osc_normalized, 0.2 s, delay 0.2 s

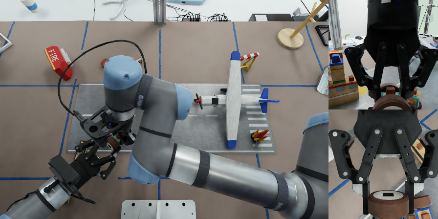R 332 133 116, -27 23 -94, 67 75 -1, 32. L 312 151 125, 70 -61 -37, -65 -76 2, 52. Camera 226 -18 691, 35 -1 -94, -1 -100 1

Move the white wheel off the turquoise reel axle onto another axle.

[-0.003, 0.001, 0.001, 0.000, 0.000, 0.000, 1.00, -0.028, 0.026, 0.014, 0.000, 0.000, 0.000, 0.73]
